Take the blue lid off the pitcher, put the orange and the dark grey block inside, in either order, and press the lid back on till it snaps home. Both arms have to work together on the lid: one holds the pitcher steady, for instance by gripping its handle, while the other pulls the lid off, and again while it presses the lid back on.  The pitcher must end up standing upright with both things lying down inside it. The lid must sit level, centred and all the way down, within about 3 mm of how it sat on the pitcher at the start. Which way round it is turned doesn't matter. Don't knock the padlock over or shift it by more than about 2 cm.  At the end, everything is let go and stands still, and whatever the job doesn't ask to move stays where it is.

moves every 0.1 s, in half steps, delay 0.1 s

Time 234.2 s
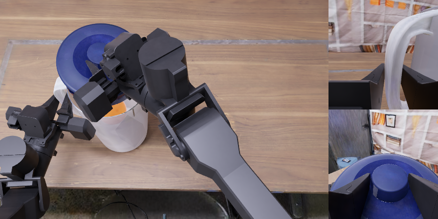C564 R472613328429525566569504572046 L443652332520502598598491480015

R498532501
R500526500
R503516495
R507510492
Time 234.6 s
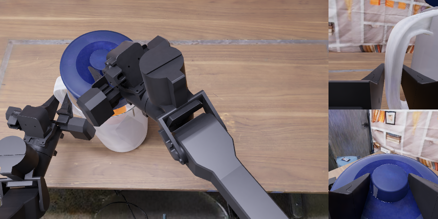C564 R472618328429526566569504572046 L443652332520502598598491480015

R508504491
R508502491
R505506496499500498490
R500512500497500497490
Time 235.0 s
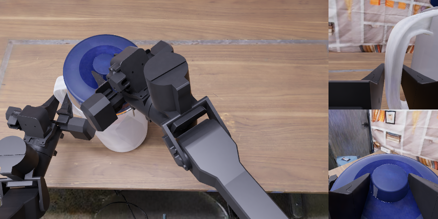C564 R473619327430525566569504572046 L443652332520502598598491480015

R497522505492500493490
R492526506490500490490
R492528506490500490490
R493528508491500492490
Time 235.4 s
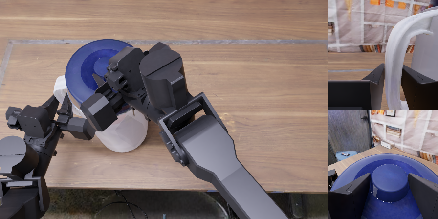C564 R472623327431532565569504572046 L443652332520502598598491480015

R497520505493500495490
R496520501
R498518501
R498520501
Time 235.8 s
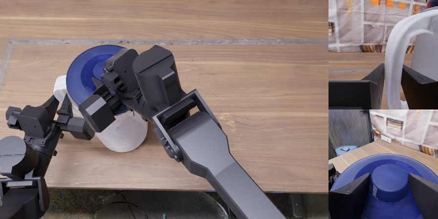C564 R471627328432537563569505572046 L443652332520502598598491480015

R500518503
R500514503
R500518503
R501518502
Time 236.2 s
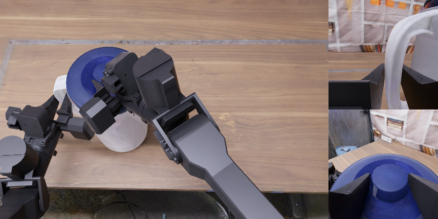C564 R471628328431536563569504572046 L443652332520502598598490480015

R501522502
R501520502
R501520502
R501520502
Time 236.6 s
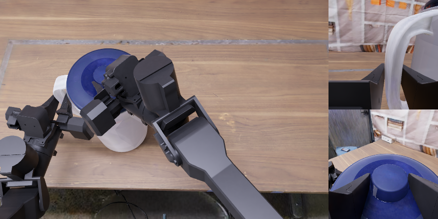C564 R471630328431535563569504573046 L443653332520502598598490481015

R500520503
R500524503
R501522502
R503526503
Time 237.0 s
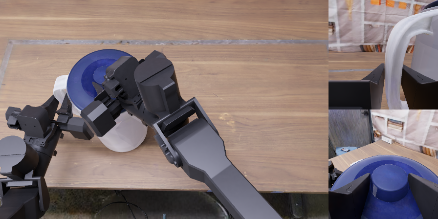C564 R471630328431534564568503573046 L443653332520502598598491481015

R501526502
R500528503
R501530504495502497490
R500532503495502497490
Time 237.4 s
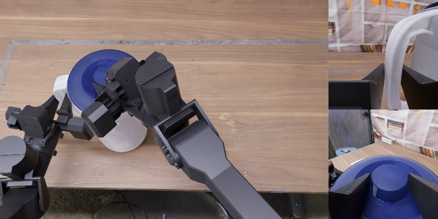C564 R471630328430533564568503573046 L443653332520502598598491481015

R501530502495502497490
R501528502495502497490
R500530503495500497490
R503530503495500497490
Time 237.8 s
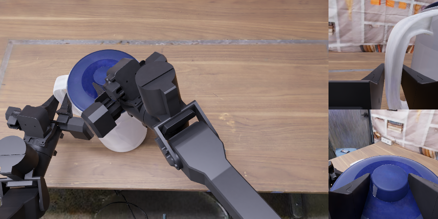C564 R471630327430532564569503573046 L443653332520502598598491481015

R501530502493502495490
R500530503493502495490
R500526503495500497490
R501526504495500497490
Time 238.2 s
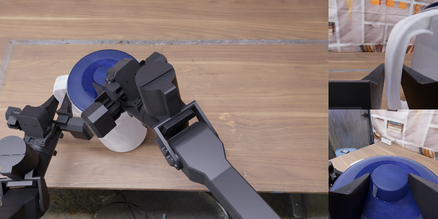C564 R471630328431532564569503573046 L443653332520502598598491481015

R500528503495500497490
R501528502495502497490
R501528502495502497490
R503530503493500495490
R501528504493500495490
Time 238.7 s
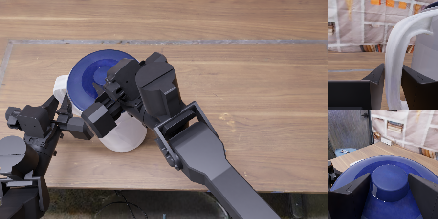C564 R471630328431532564569502573046 L443653332520502598598491481015

R501528504495502497490
R501526504495502497490
R501528502495500497490
R501528502495500497490
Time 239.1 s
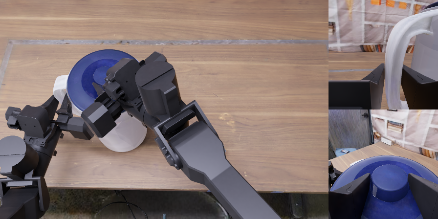C564 R471630328430532564568502573046 L443653332520502598598491481015

R501528502495502497490
R503530503493502495490
R503518503492502496490
R501504504495502497490
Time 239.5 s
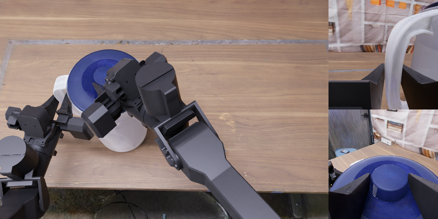C564 R471630328431532564569502573046 L443653332520502598598491481015

R503502503495500497490
R501500502
R503492503
R503494503
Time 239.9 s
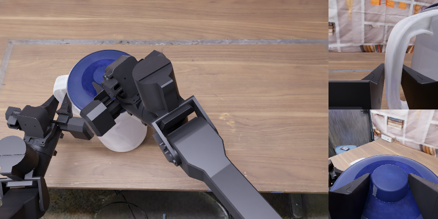C564 R471630328431536563569503573046 L443652332520502598598491481015

hold
hold
hold
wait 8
R500500500500502500522 L500502500500500500522
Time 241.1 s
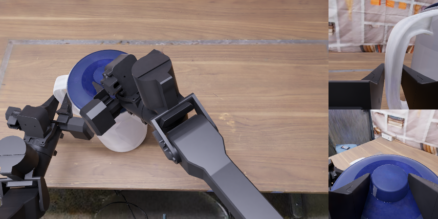C564 R471630328431537562568504573046 L443652332520502598598491481015

R500498500500502500522 L500502500500500500522
R500498500500500500521 L500500500500500500520
R495502494
R495502494
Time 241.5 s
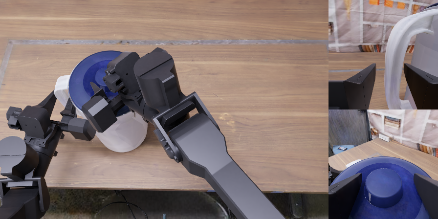C564 R472630329433537564570504571068 L444653332521502598597490479036

R499504498
hold
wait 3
R505494493 L497500490
R513484487 L494498479
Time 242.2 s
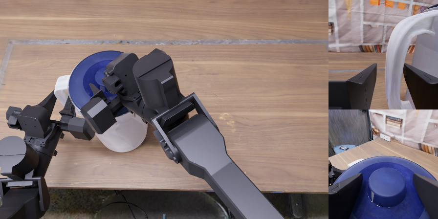C564 R472630328432537564570504572067 L444652332520502598597490480035

R517480483 L496498475
R516482485 L496500475
R513484487 L497498477
R511484488 L497498480
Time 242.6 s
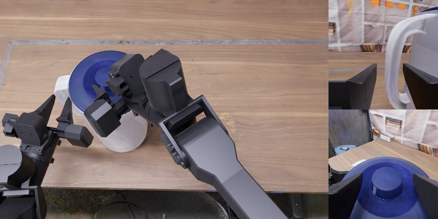C564 R474627326432537564570504572067 L443652328520502598598490480035

R510488490 L498496481
R509492492 L496496483
R508492494 L496494483
R508492494 L497494484
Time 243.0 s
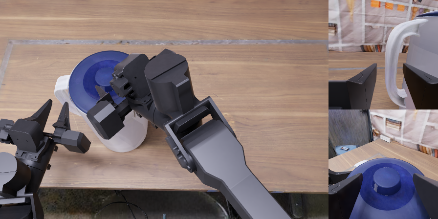C564 R476624324432537564570504572067 L442651324520502598598491480035

R505492493 L497496487
R506492495 L498496488
R506494495 L498498488
R505494496 L498498488
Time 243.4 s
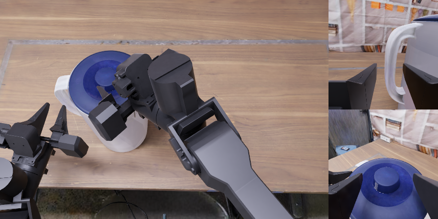C564 R477622323432537564570504572067 L441650322520502598598490480035

R505494496 L500496490
R505494496 L498498491
R505496496 L498496491
R505496496 L500498490
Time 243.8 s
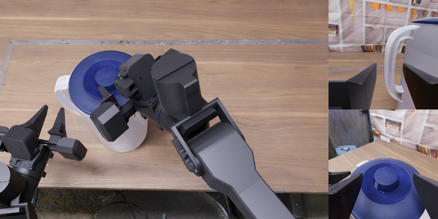C564 R478621322432537564570504572067 L441649320520502598598490480035

R503496497 L500498490
R503498497 L498498491
R503494495 L498498491
R503494495 L498498491
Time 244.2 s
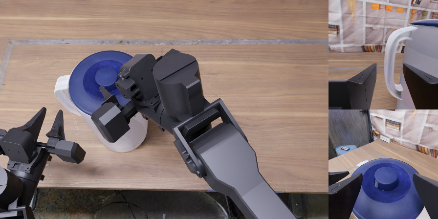C564 R479620321432537564570504572067 L440648318520502598598490480035

R505494496 L500496490
R503498497 L499496493
L501500494
R500496497
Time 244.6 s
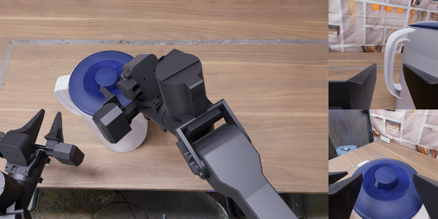C564 R480619320432537564570504572067 L440647317520502598598490480035

hold
hold
hold
hold
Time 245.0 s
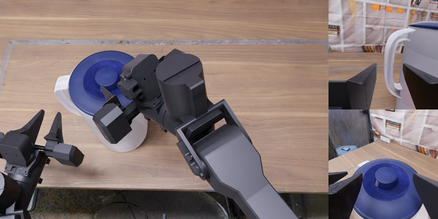C564 R480619320432537564570504572067 L440647316520502598598490480035

hold
hold
hold
hold
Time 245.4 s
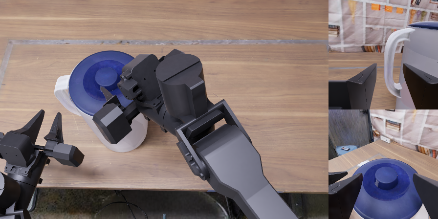C564 R480619320432537564570504572067 L440647316520502598598490480035

hold
hold
hold
hold
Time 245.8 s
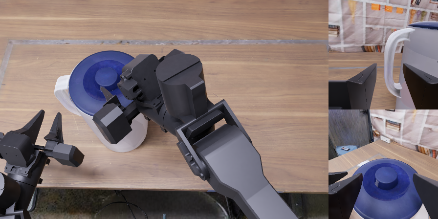C564 R480619320432537564570504572067 L440647316520502598598490480035

done
